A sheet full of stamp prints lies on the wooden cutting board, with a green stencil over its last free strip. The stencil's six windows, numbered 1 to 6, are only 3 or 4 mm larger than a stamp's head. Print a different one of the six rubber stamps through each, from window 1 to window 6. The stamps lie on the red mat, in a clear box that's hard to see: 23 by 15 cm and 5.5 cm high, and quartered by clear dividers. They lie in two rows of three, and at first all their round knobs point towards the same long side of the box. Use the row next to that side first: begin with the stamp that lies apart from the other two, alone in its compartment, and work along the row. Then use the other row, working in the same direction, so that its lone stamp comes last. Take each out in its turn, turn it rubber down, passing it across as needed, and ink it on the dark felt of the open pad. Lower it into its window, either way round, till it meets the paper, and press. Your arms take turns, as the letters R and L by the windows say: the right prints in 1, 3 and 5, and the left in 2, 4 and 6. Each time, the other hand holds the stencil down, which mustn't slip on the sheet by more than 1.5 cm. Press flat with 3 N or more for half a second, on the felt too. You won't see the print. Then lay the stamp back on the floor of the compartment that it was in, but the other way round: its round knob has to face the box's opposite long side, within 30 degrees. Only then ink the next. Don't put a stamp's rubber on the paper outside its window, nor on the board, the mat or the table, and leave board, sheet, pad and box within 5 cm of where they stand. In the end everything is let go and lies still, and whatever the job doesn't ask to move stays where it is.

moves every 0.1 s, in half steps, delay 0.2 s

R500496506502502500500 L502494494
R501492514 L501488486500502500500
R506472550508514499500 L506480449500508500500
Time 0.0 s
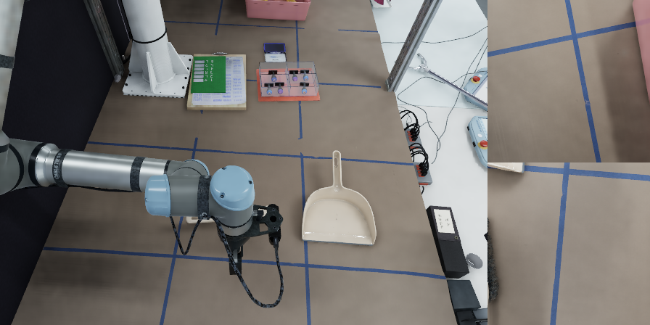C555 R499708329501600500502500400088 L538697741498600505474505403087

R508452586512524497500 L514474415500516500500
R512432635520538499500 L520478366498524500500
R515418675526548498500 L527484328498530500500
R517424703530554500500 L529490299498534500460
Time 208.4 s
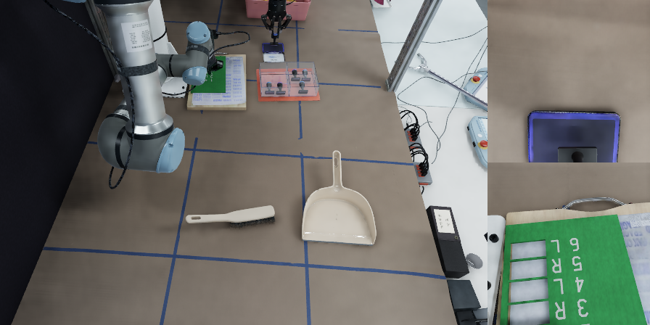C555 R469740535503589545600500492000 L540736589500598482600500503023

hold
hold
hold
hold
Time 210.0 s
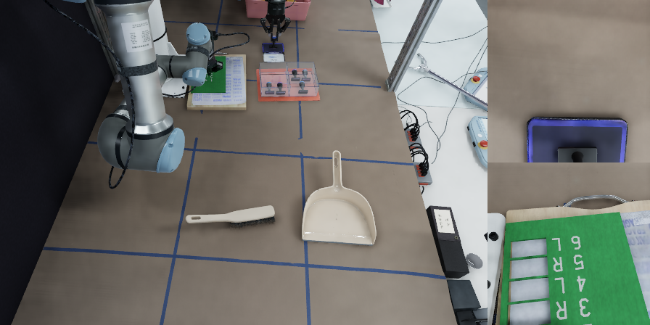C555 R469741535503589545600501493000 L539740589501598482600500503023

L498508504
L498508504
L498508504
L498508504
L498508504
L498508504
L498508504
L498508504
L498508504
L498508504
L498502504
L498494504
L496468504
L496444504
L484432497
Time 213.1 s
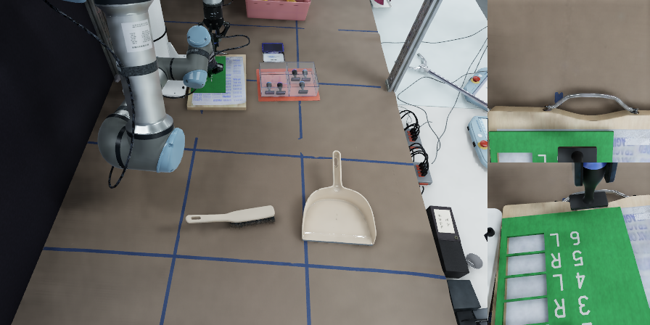C555 R469744535503589545600501493000 L468730563500598483600500503023

R498508498 L438526477
R498508498 L467526486
R498508496 L483526491
R496506496 L492518495
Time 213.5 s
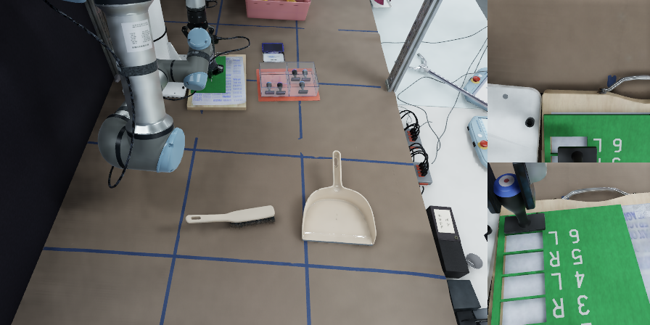C555 R469745535503589545600500493000 L457732559500598482600500503023

R496506496 L496512496
R496506496 L498506498
R496506496 L498504498
R496506496
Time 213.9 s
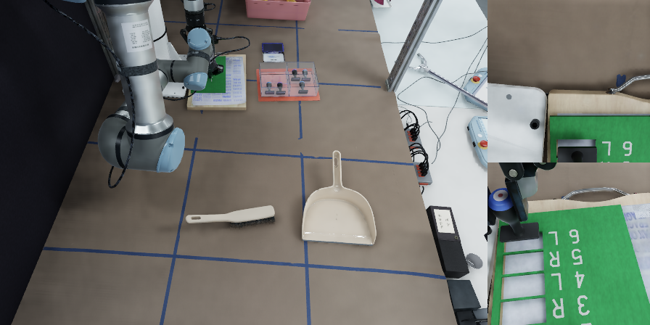C555 R469745535503589546600500493000 L456734558500598482600500503023

R498506496
R496506496
R496506496
R496506496
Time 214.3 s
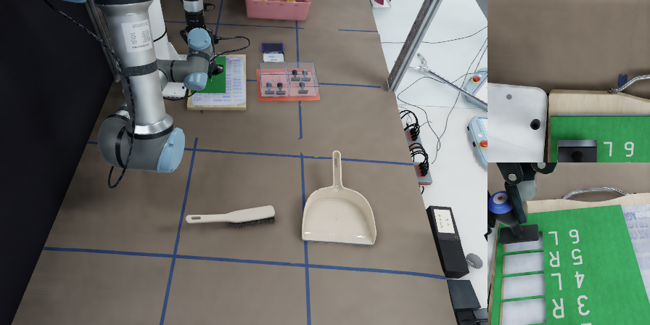C555 R469745535503589546600500493000 L455734558500598482600500503023

R496506496
R496506496
R496506496
R498506496
R498506496 L502500500
R496506496 L502502498
R496506496 L502504498
R496506496 L502508498
R496506496 L502512500
R496506496 L502514500
R496506496 L502512500
R496506496 L502510500
R496506496 L502508500
R496506496 L502506500
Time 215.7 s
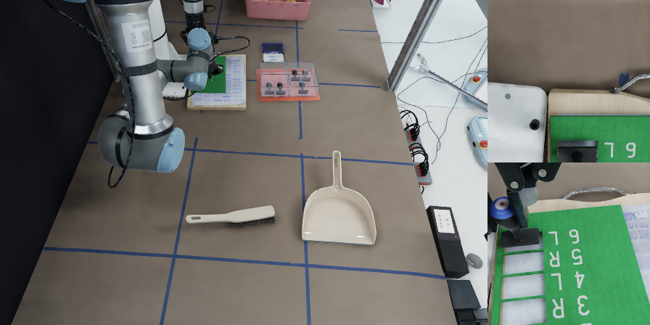C555 R469745535503589546600500493000 L455735558500598482600500503023

R498506496 L502504500
R496506496
R496506496
R496506496
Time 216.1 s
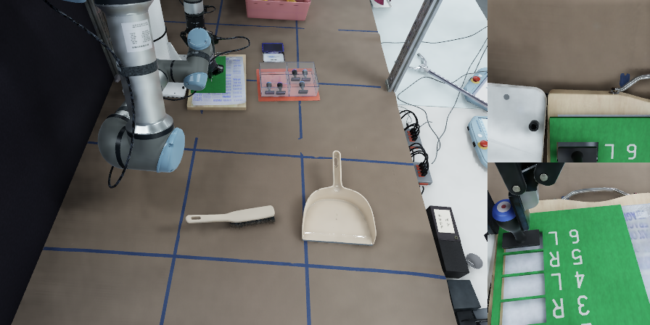C555 R469745535503589546600500493000 L456736558500598482600500503023

R496506496
R496506496
R496506496
R496506496
R496506496
R496506496
R496506496
R496506496 L498502500
R496506496 L498504500
R496506496 L498506502
R496506496 L498508504
R498506496 L498508504
R496506496 L498506504
R496506496 L498506504
R498506496 L498506504
R498506496 L498506504
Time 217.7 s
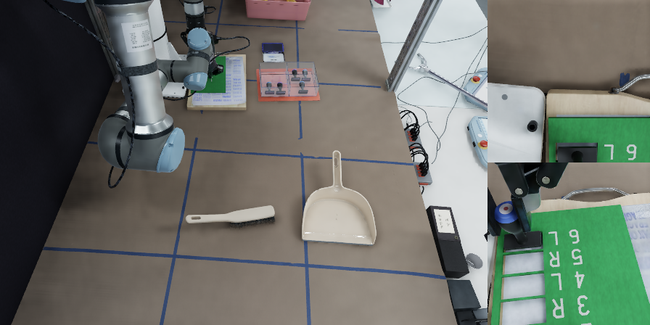C555 R469745535503589546600500493000 L456737558500598482600500503023

R496506496 L498506504
R496506496 L498506504
R496506496 L498506504
R498506496 L498506504
R496506496 L498504504
R496506496 L498504504
R496506496 L498504504
R498506496 L498504504
R496506496 L498506504
R496506496 L498506506
R496506496 L500502502
R498506496 L500498500
R498502498 L502474500
R500498500 L502452500
R500476500 L518440497496502500490
R500456500 L535434491490502499490
R514444499504500498500 L579436484476506498490
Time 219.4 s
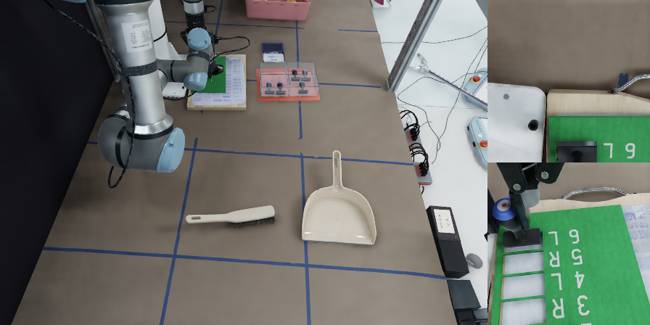C555 R469745535503589545600500493000 L456734558500598482600500503023

R530440498508500495500 L620438475462510495490
R570432491516500493529 L660438468449512494490
R605424486521498490529 L690436462439514490490
R645410481531498486529 L710436460435516489490
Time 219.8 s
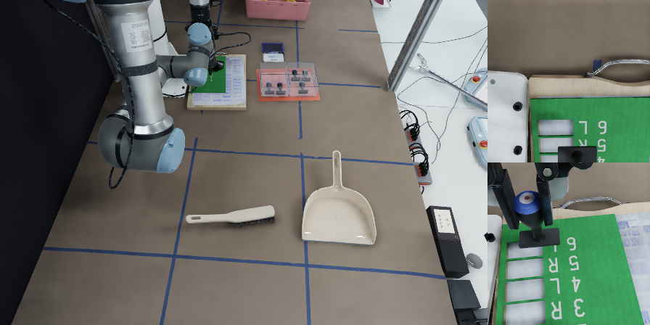C555 R472739535504588546600500492000 L466726555501596471600499501023

R673398477537498483529 L720432460431516487490
R690394472539498481519 L722432462431516487490
R700390469541496479500 L720432464431514485490
R686394472539496481500 L692438468441512486490
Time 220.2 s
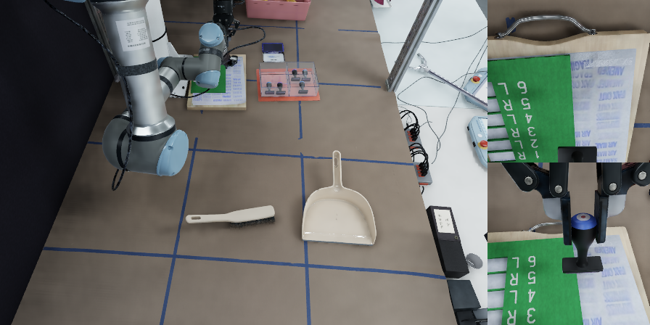C555 R489728533508581558600495493029 L491719549502584446600495496023

R672402473535496481500 L667446474449510488490
R631424478527498486500 L617462483463508491490
R595446485519498491500 L577474490475506494490
R557466490512500495500 L544486497486504497490
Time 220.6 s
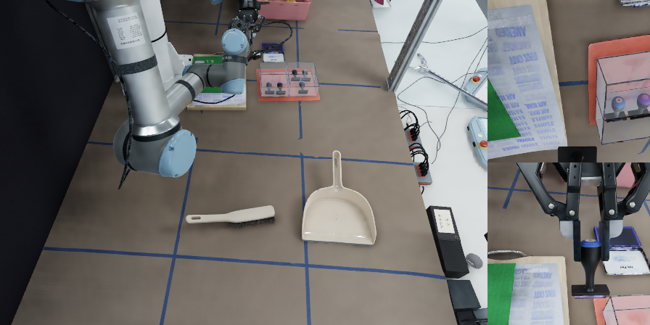C555 R511716529514570570599488493029 L514712545503568427599488493023

R532482496508500497500 L524492498494502498490
R516490497 L512496501
R508496499 L506498500
R504498500
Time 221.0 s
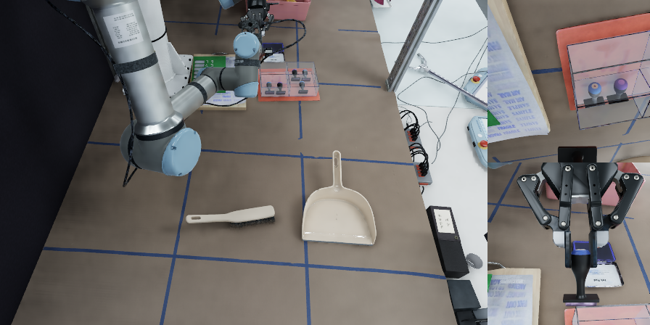C555 R518712528515567573599486492029 L519710545503564423599486492023

hold
hold
hold
hold
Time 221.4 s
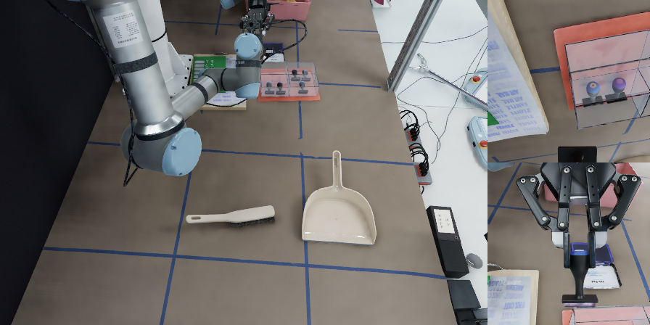C555 R518712528515566574599486492029 L519710545503564423599486492023

R500494504
R499490510
R498480528
R497468546498500500500
R501482564
R502498576
R506520578
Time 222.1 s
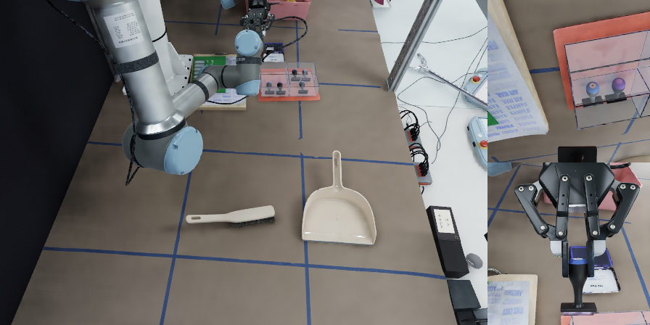C555 R519709532515566573599486492029 L519710545503564423599486492023

R507538574
R506538558
R505534544
R502522528
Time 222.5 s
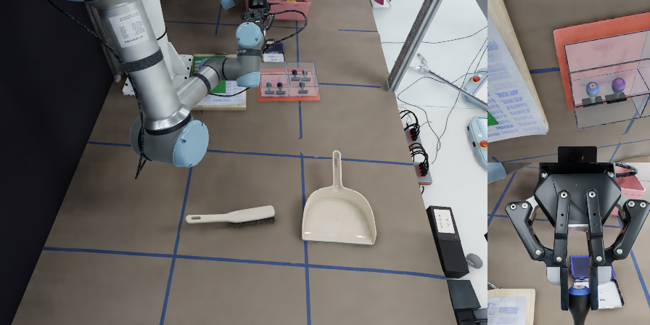C555 R520712540515567573599486492029 L519710545503564423599486492023

R499514516
R499508510500500500471
R496504506500500500471
R496504504500500500471
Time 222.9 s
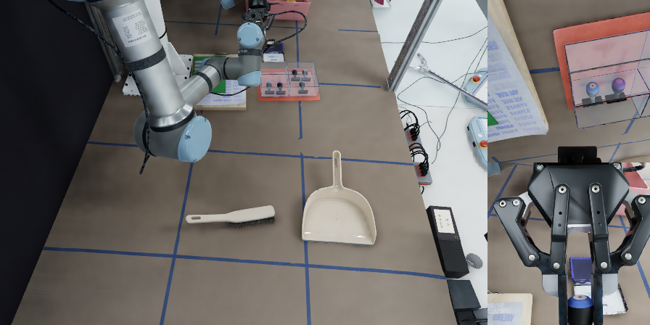C555 R521714544515567573599486492029 L519710545503564423599486492023

R496502502
R498502500500500500481
R498500500500500500486
R500500500500500500486
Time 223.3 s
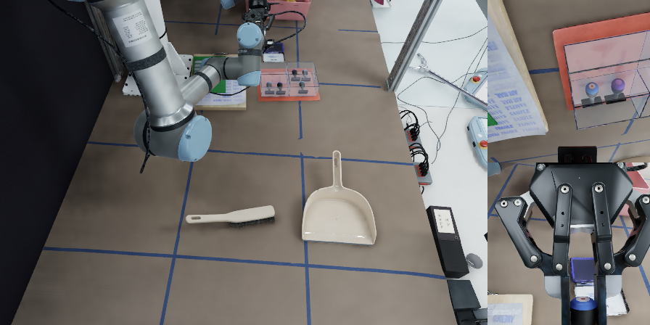C555 R520714544515567573599486492015 L519710545503564423599486492023

R500500500500500500486
L500498500498500500515
L500498500498500500515
L498494504498500500515
L499490510500500500515
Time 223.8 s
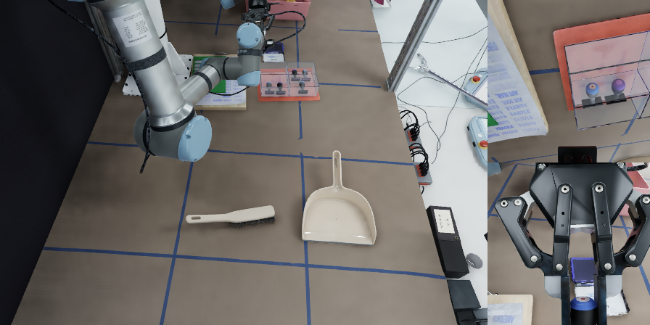C555 R520714544515567573599486492014 L519710545503564423599486492023

L498472532500500500512
L498456554
R504504498492500501490 L506448578512500501500
R510508495486500501490 L511444595522500500500
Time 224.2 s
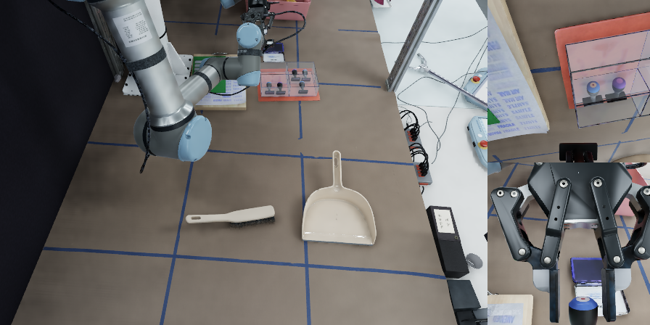C555 R520714544515567573599486492014 L519708547503564423599486492038

R531530488456498507490 L530464612552500502500
R529526488460498507490 L529476598554500502500
R547542481437498511490 L544494605574500503500
R537532483449498510490 L537498588564500503500
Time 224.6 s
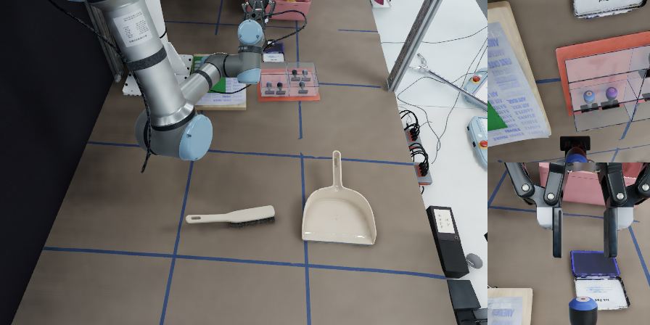C555 R522717544514574566599487493014 L521703558503573432599488490038

R556552476421496514490 L545506597581500504500
R545540479437496513490 L538504583570500503500
R562558471413496516490 L547510599588500503500
R548544474431496515490 L538506585574500503500
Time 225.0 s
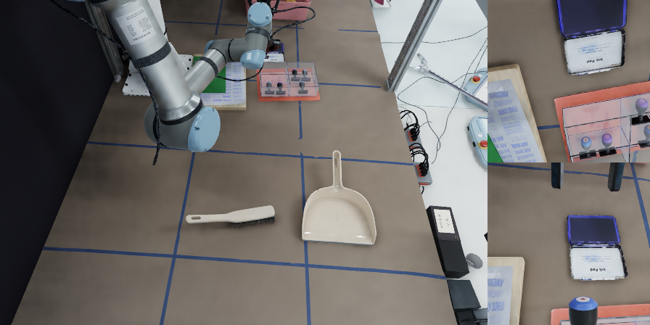C555 R527723542510589545600490498014 L526703568502590457599492488038

R550544474431496515490 L536504582570500503500
R548540474433496515490 L532502576562500503500
R537530481449498510490 L524500556546500503500
R527520486462498507490 L517500539532500502500
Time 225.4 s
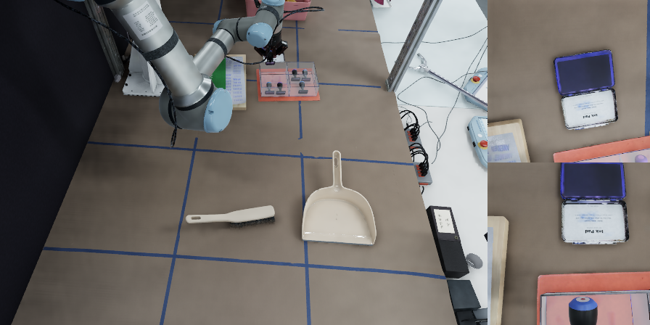C555 R533729539503599516600497501014 L531705578501599486599497486038

R517510491478500504490 L510500523518500501500
R510504495488500503490 L507500514510500501500
R504502498 L505500508
L502500504
